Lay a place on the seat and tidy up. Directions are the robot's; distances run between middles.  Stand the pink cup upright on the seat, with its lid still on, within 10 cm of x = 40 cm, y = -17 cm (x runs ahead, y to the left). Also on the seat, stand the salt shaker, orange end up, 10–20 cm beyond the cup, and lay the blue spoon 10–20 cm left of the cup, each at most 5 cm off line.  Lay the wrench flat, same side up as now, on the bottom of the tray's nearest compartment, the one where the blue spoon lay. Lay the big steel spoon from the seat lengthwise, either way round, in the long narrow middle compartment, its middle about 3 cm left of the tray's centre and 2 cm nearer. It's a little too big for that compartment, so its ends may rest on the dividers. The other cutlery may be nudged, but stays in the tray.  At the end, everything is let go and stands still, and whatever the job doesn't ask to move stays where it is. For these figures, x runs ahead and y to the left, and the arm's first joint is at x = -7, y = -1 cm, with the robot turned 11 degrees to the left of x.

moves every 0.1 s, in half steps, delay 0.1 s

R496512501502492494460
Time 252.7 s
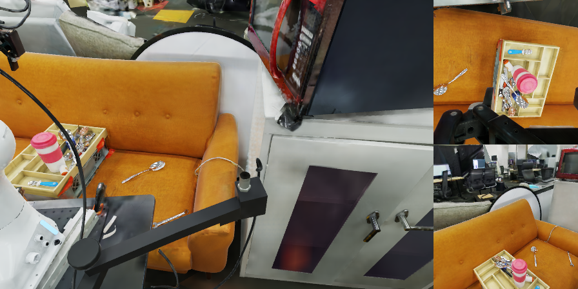C543 R356580407477597501403477502087e382506288

R493526502503484488460
R481564507503472474460
R471600513505464460461
R460640517506452452471
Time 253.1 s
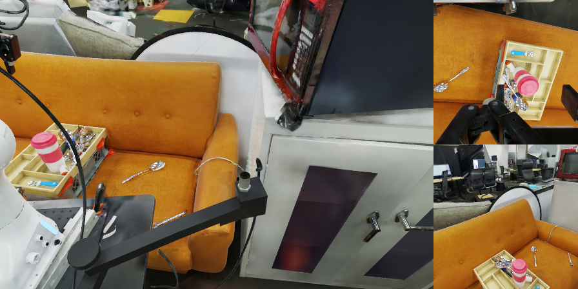C543 R355582407480598500402480497066e382505289

R451664519503446447480
R448678522500440448489
R447682524497438453500
R444682528493436460500
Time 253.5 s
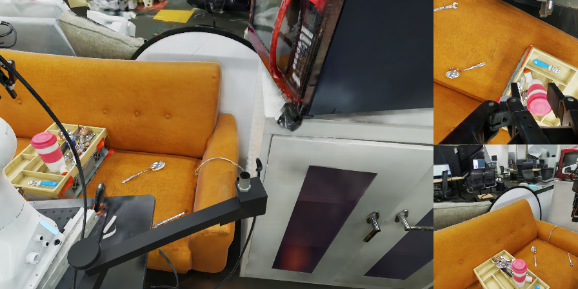C543 R348607409508600501406508468036e377500303

R440682526489436466500
R436682527486438475500
R433682531487438482500
R429682536486440490500
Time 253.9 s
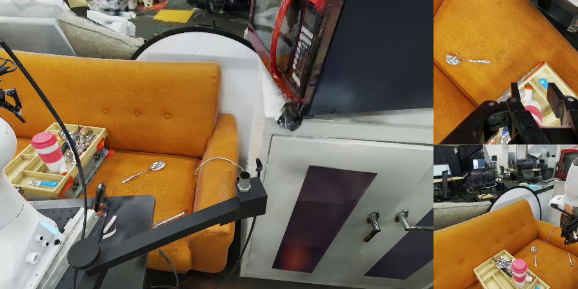C543 R341632411527596504425523438036e369496329

R428686540484440497500
R424690538484442506500
R425692537485442510500
R427694537489444518500
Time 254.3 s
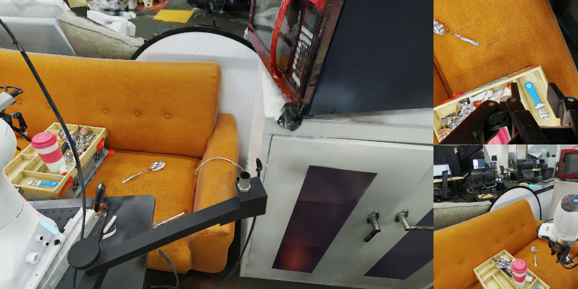C543 R332658415528596508451521416036e364503360

R427694535491446522500
R428692531496448528500
R430688532499450531500
R444656528500460527500
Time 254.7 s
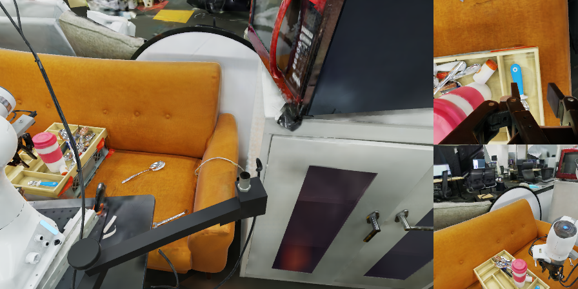C543 R322684418513599510475513404036e358520384

R455626525502468521500
R464586523504476514500
R471556521505480510500
R476528518505488506500
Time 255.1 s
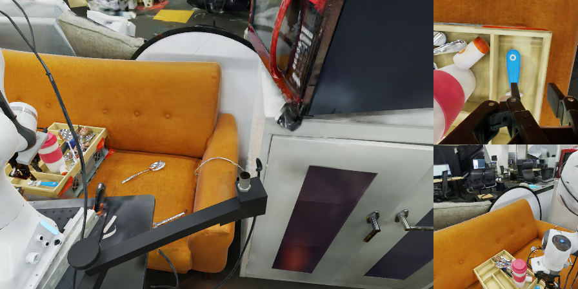C543 R318702420501599511491511401036e351537395

R483510514503494505500
R488502511
R493498508
R496496505
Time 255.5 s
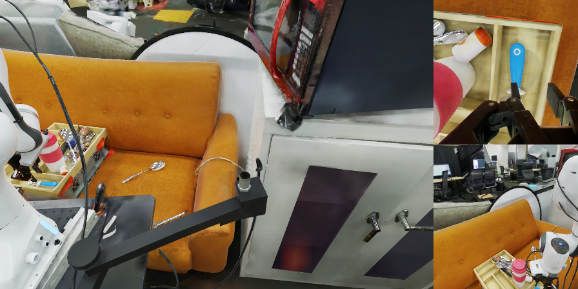C543 R316705421499599511494511401036e349541397

R497498503
R497498503
R497498503
hold
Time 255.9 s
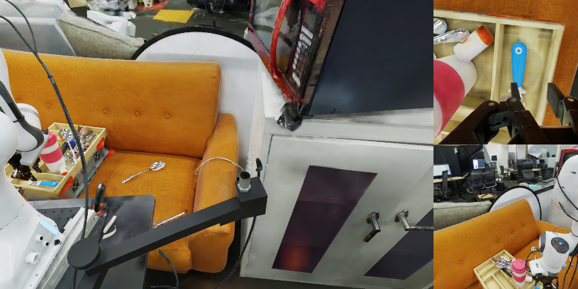C543 R315705421499599512494512401036e349541396

hold
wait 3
R500518508
R497538516
R495572524
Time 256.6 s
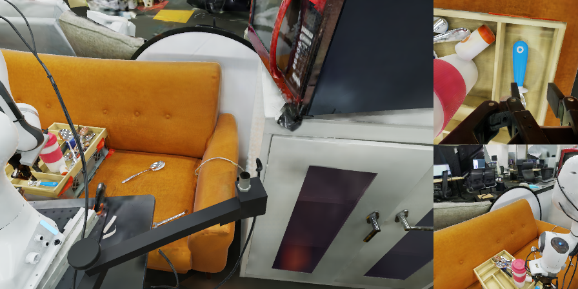C543 R315705422499599512494512401036e348543397

R494602527
R496604522
R497594518
R496570513
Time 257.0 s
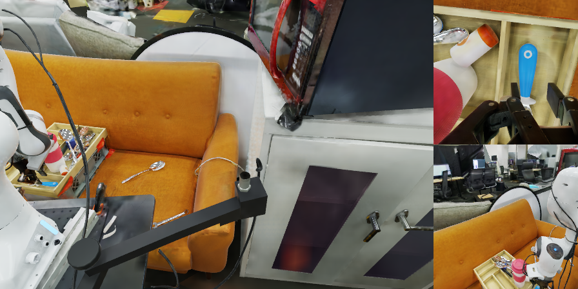C543 R315716425499599512495512401036e347552400

R496548513
R496528513
R499518512
R499512510
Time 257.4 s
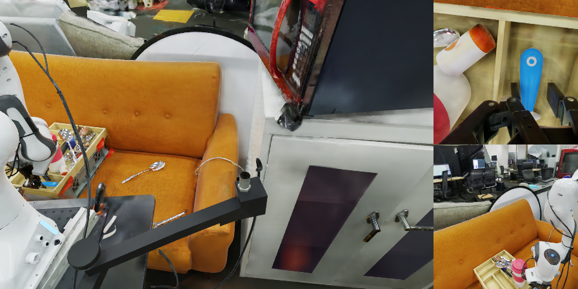C543 R315724425499599512495512401036e346559402

R500510508
R501508504
R501506504
R501504502
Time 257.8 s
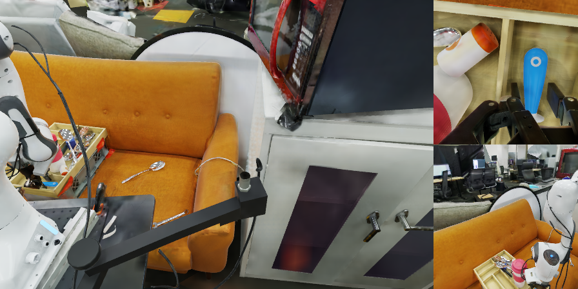C543 R314724426499599512495512401036e346561402

R501504502
R501504502
R501504502
R501504502
R501504502
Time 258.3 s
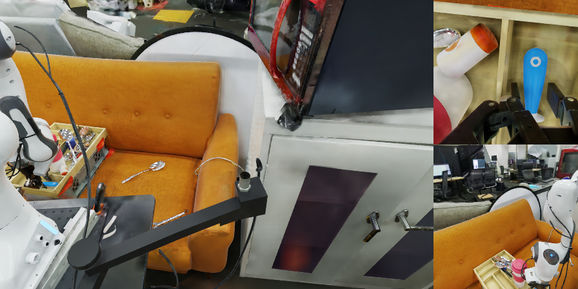C543 R314724426498599512494511401036e347561403

R501504502
R501504502
R501504502
R501504502
R501504502501500496464
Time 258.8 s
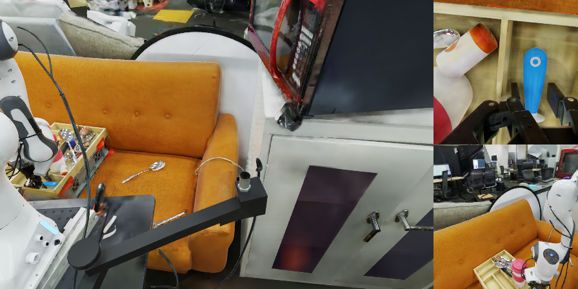C543 R314725426497599511494511401036e348561403

R501506502501500496464
R501504502501500496467
R502504501501500498477
R502502501501500498481
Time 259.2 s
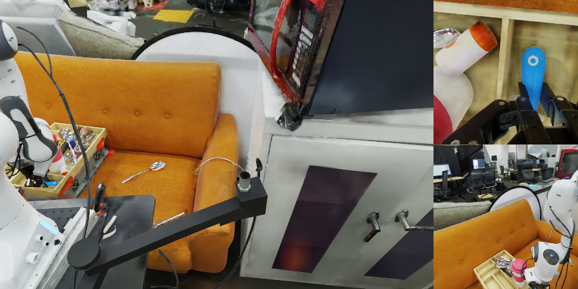C543 R314725427498599512494512401020e348561403

R502500501501500498481
R502488501501500498481
R504476501
R504444501
R504414501
R515370500501496498490
